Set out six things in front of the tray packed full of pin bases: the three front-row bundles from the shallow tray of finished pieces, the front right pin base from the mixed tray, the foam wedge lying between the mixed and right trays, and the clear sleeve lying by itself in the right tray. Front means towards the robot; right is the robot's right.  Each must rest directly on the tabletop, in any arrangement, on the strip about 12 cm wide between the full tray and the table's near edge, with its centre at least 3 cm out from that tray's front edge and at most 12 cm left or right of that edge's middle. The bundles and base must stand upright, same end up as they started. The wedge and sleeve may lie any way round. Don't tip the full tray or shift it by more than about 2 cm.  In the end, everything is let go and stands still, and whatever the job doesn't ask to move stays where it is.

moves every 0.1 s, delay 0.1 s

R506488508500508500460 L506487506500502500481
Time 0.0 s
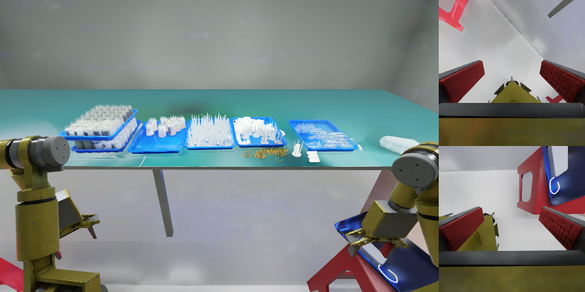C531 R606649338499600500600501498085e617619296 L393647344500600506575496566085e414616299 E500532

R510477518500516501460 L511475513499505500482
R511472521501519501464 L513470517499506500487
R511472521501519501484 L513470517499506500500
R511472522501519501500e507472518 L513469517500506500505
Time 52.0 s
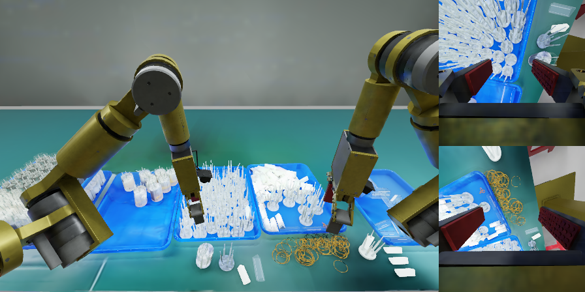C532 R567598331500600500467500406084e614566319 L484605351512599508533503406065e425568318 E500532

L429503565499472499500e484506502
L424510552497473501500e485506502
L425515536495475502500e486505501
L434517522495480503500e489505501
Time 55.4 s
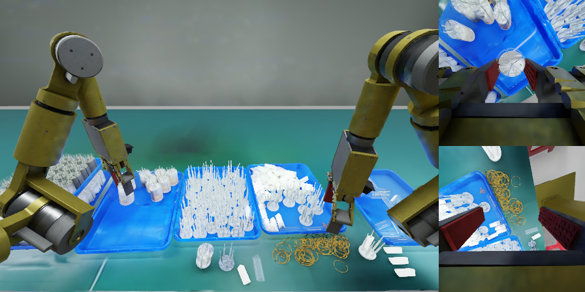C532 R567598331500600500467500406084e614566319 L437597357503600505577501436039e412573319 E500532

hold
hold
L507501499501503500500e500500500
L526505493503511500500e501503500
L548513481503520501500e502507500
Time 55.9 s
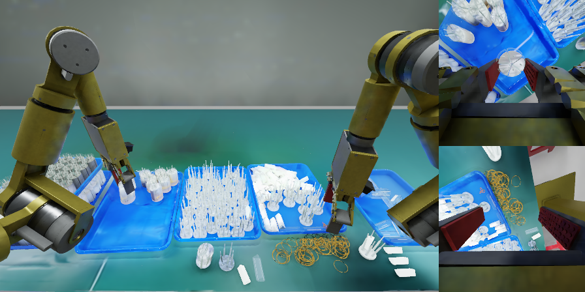C532 R567598331500600500467500406084e614566319 L442598356504600506573501431039e412573319 E500532

L559522464502526501500e503509499
L557528448499528501500e503511499
L543529444497525502500e503510499
L524521459497516502500e502507499
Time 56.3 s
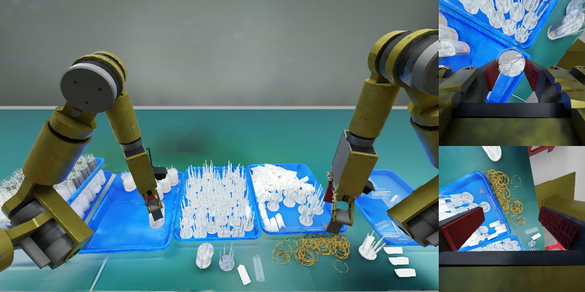C532 R567598331500600500467500406084e614566319 L465608337505600504541502409039e413576319 E500532

L508508483498506501500e501503500
L501501496
hold
hold
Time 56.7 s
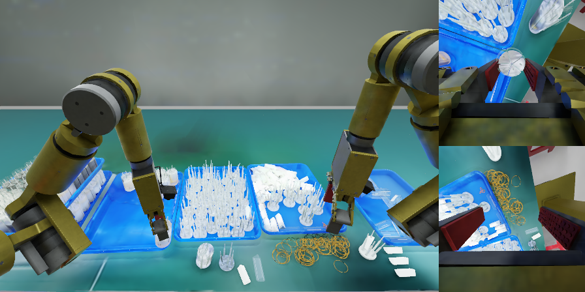C532 R567598331500600500467500406084e614566319 L467610333504600502536501407039e416577319 E500532

hold
L514504491500502500500e505500500
L543514467501507499500e518497498
L558522445500511500500e527495497
L543520450499510501500e523495497
L517509477500505501500e510498498
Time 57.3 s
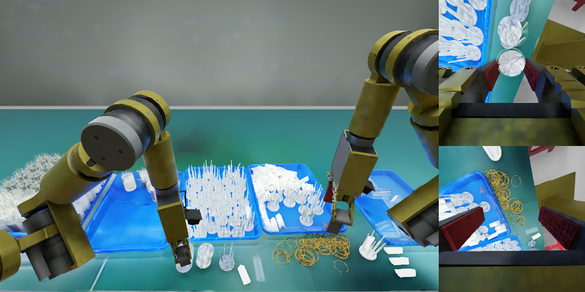C532 R567598331500600500467500406084e614566319 L486618314505600501525500403039e421575318 E500532

L503502496
hold
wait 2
L499506500
L499511501
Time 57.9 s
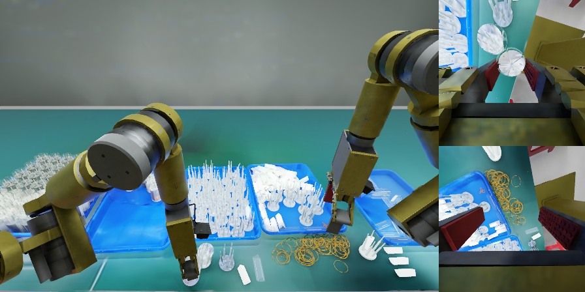C532 R567598331500600500467500406084e614566319 L487619314505600502525500403039e423576318 E500532

L499510501
L499505500499500499517e502512497
L500501500499500499517e503509497
L501500499500500500514
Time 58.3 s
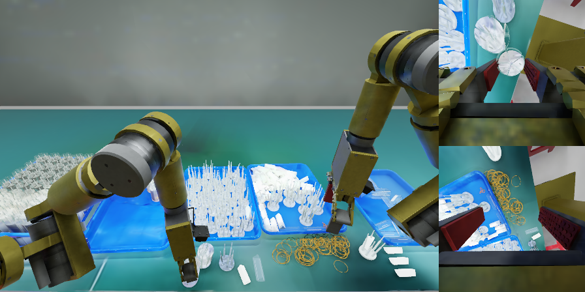C532 R567598331500600500467500406084e614566319 L486622315505600501525500403051e422579317 E500532

L500500500500500500505
hold
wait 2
L500488500
L500475500
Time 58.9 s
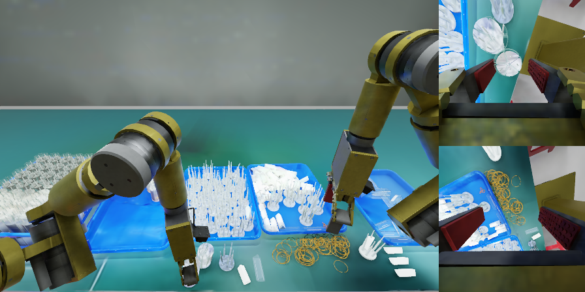C532 R567598331500600500467500406084e614566319 L486620314506600501524499403054e423578317 E500532

L501470500501500499512
L501470500501500498512
L500483500500500499510
L500495501
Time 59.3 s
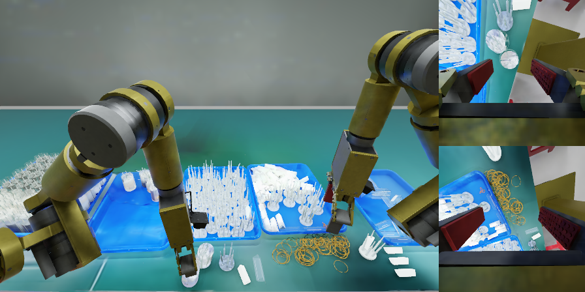C532 R567598331500600500467500406084e614566319 L486609315507600502525500403065e425572318 E500532

hold
hold
hold
L501499506501497499500e499500500
L504495523501490497500e498499500
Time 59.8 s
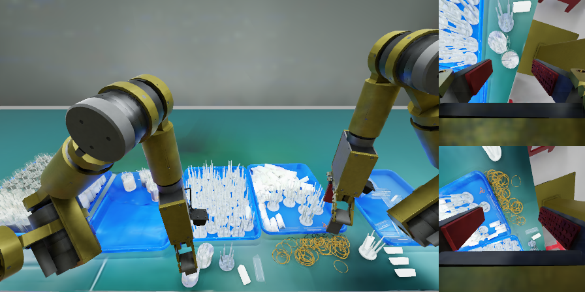C532 R567598331500600500467500406084e614566319 L486609315507600502526500403065e425571318 E500532

L505490544501480495500e497498501
L501488563501472494500e496497501
L491489577501466494500e496497501
L476493583501462495500e495497501
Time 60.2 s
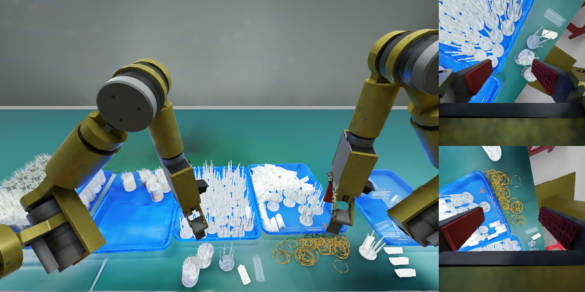C532 R567598331500600500467500406084e614566319 L485604345514599509566498425065e424570318 E500532

L461499582500461497500e494497501
L449505574498462499500e495497501
L442512561497465501500e496497500
L442516545497470503500e496498500
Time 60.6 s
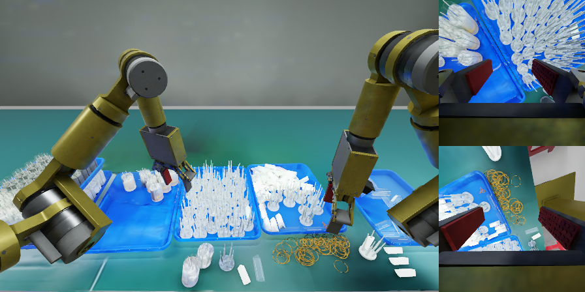C532 R567598331500600500467500406084e614566319 L466607372509599513594496465065e422569318 E500532

L448517531496475504500e497498500
L459515519496482503500e498498500
L476510509498490502500e498500500
L491504502499496501500e498501500
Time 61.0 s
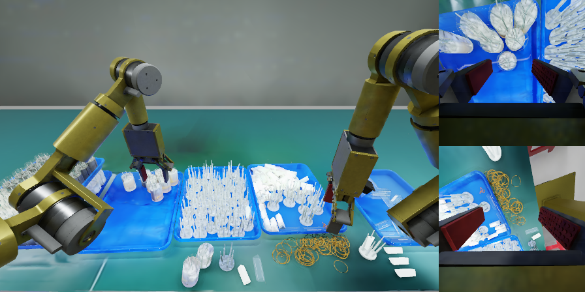C532 R567598331500600500467500406084e614566319 L449613382501599510600500493065e421568318 E500532

L498501500
hold
hold
hold
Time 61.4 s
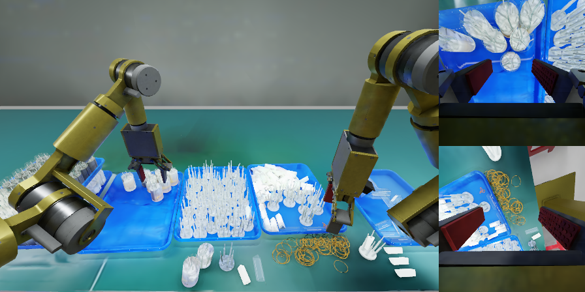C532 R567598331500600500467500406084e614566319 L449613382501600510600500493065e421569318 E500532

L499502501501494500500
L498505502501488500500
L500510501500493500500
L501513500e489507502
L500515500e485508503
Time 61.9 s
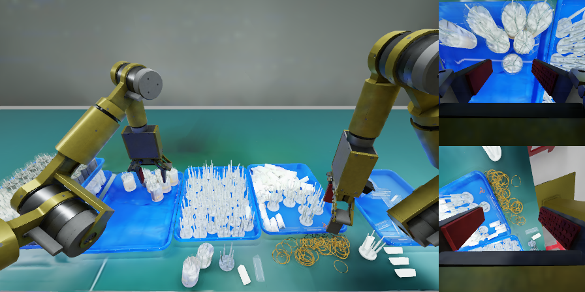C532 R567598331500600500467500406084e614566319 L449616382500599510600500504065e420571318 E500532

L497514501
L499514500
L500509499
L499504500500500500470
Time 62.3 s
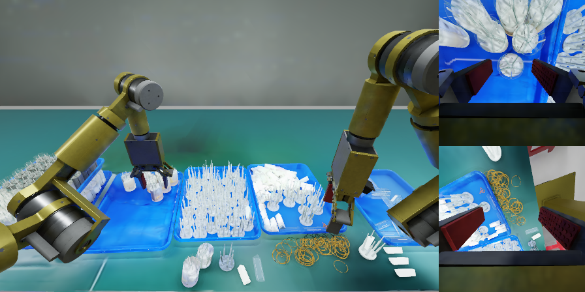C532 R567598331500600500467500406084e614566319 L449621382500599510600500504062e417573319 E500532

L500501500500500500470e493499501
L500500500500500500477e494498501
hold
hold
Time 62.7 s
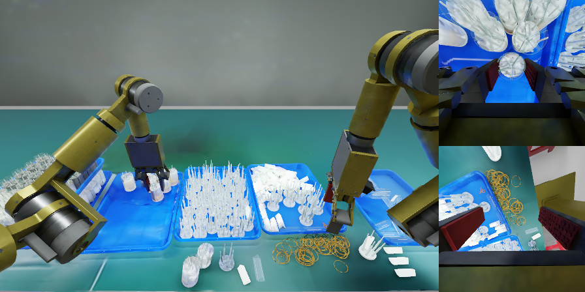C532 R567598331500600500467500406084e614566319 L449622382499599510600500504039e416574319 E500532

hold
L500485496500500500507
L500470492
L501462482
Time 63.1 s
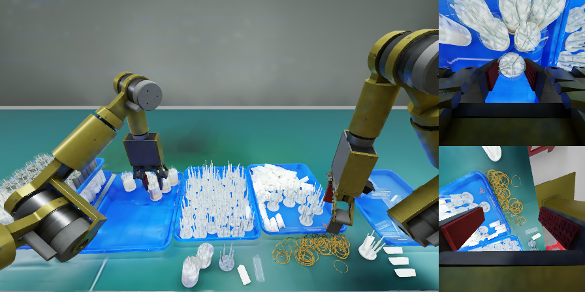C532 R567598331500600500467500406084e614566319 L448616381499599510600501504039e416572319 E500532

L502462472
L502479484e495495501
L502494497e493496502
hold
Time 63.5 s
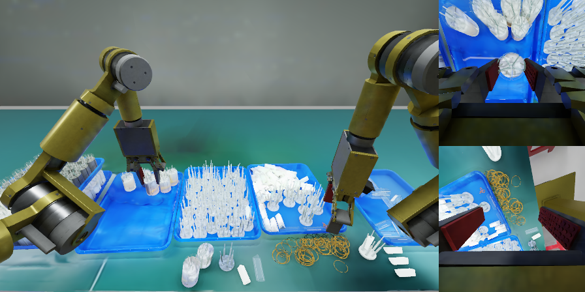C532 R567598331500600500467500406084e614566319 L449606374499599511600500504039e417568319 E500532

hold
hold
L505498496500505499500e499501500
L517494484500518498500e499503500
L530490469501534498500e499505500
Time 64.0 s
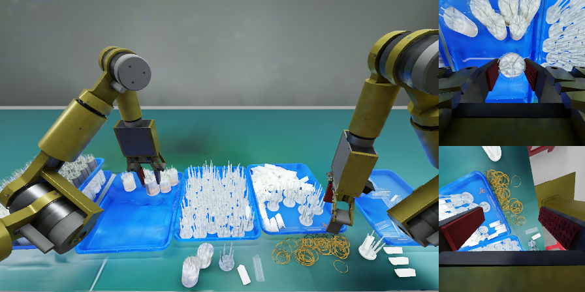C532 R567598331500600500467500406084e614566319 L452605371502599511600498492039e416569319 E500532

L537490453501546498500e499507500
L534491441501553500500e499507500
L526495436502556501500e499507500
L515498439502553502500e499507500
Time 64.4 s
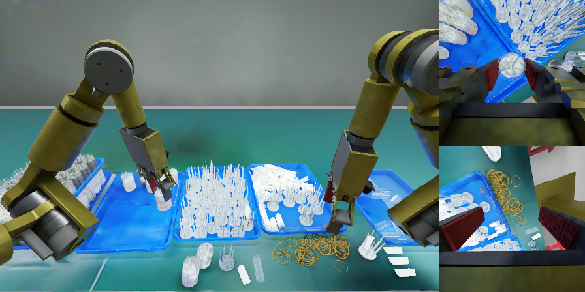C532 R567598331500600500467500406084e614566319 L466601347510599507565499424039e415571319 E500532

L505501450502542503500e499506500
L501502470502525503500e500503500
L500501489501510501500e500501500
hold
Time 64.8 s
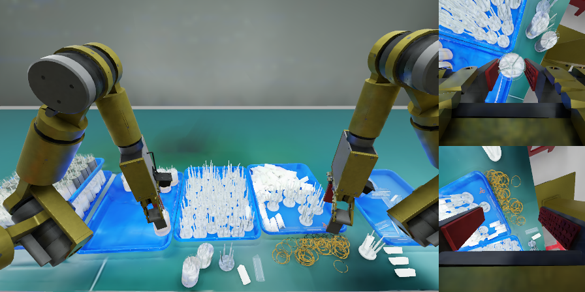C532 R567598331500600500467500406084e614566319 L467601333509599506529503404039e415573319 E500532

hold
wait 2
L507510496500506500500e498502500
L522532485499520500500e492509500
L529549474498530500500e488513500
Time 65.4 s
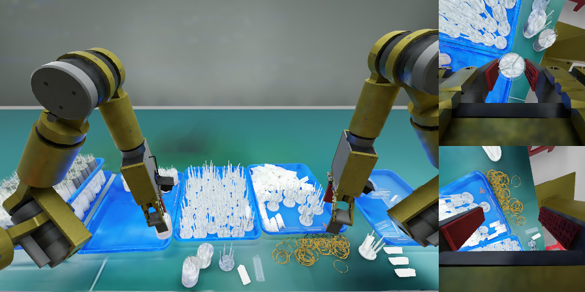C532 R567598331500600500467500406084e614566319 L474610329511599503508502400039e413575319 E500532

L520543475498524501500e490511500
L507520488499509501500e496505500
L501505498
hold
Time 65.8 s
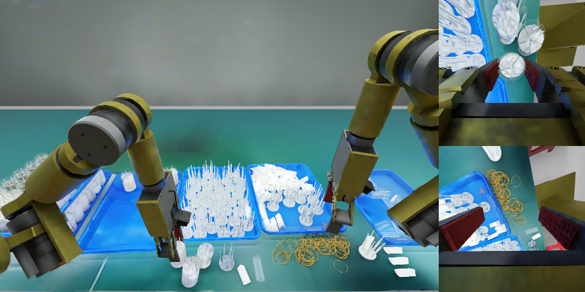C532 R567598331500600500467500406084e614566319 L477618324510599500494500400039e411578319 E500532

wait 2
L500505499
L500512499
L499510499
L499504499499501500517e505510497
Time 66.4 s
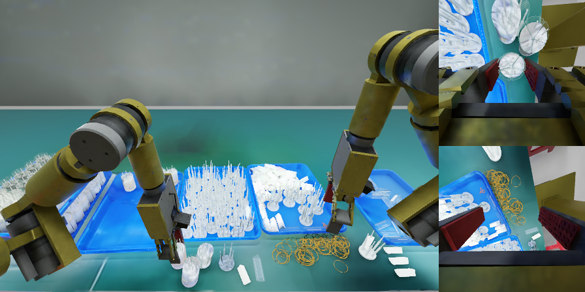C532 R567598331500600500467500406084e614566319 L477621324511599500494500400039e410580319 E500532

L500501500500501500517e506507498
L501500499500500500514
hold
hold
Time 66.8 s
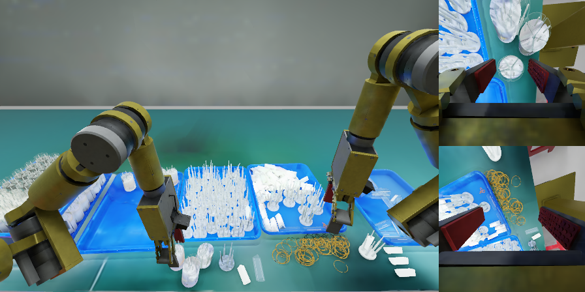C532 R567598331500600500467500406084e614566319 L477621324511599499493500400054e411581318 E500532

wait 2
L500488500
L500475500
L501469501
L501469501
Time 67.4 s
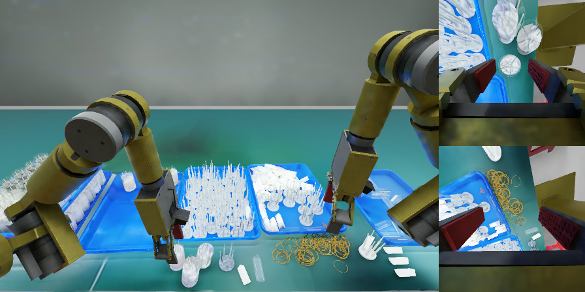C532 R567598331500600500467500406084e614566319 L477614324510599499493500400054e413576319 E500532

L495470500500500500529
L489471500500500500529
L493483501500500500523
L498495501500500500507
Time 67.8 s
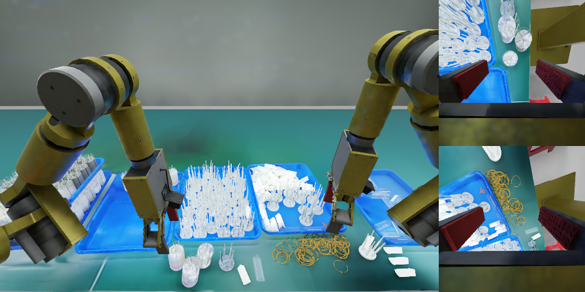C532 R567598331500600500467500406084e614566319 L474603324511599499493500400082e414570320 E500532

hold
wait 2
L472495503500499503500e486500501
L420486509501496508500e462497503
L411484510501495509500e456496502
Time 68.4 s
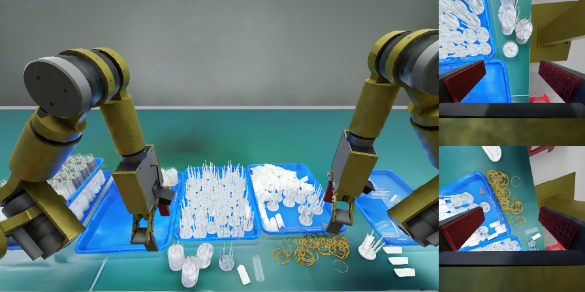C532 R567598331500600500467500406084e614566320 L458601325504600499495499400082e409569320 E500532

L455491506501497504500e477497500
L491498501
hold
hold
